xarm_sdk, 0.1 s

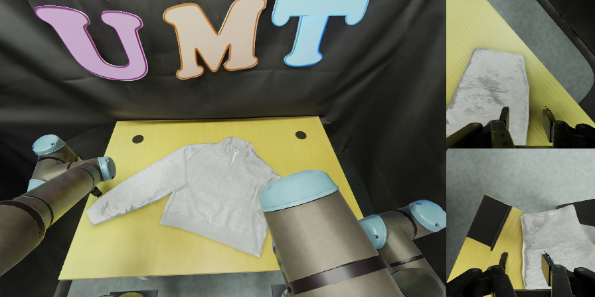R 188 -545 77, 0 0 -100, -42 91 0, 44. L 440 498 77, 0 -1 -100, 68 74 0, 44. Camera 15 -21 901, 61 -3 -79, -4 -100 1
right.set_servo_cartesian([187.8, -545.1, 76.5, 180.0, 0.0, -155.3])
right.set_gripper_position(430)
left.set_servo_cartesian([439.7, 498.0, 76.6, -179.7, 0.1, 137.5])
left.set_gripper_position(430)

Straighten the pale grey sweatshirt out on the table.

right.set_servo_cartesian([187.9, -545.1, 73.7, 179.9, 0.0, -155.2])
right.set_gripper_position(428)
left.set_servo_cartesian([439.7, 498.0, 73.7, -179.7, 0.1, 137.5])
left.set_gripper_position(429)
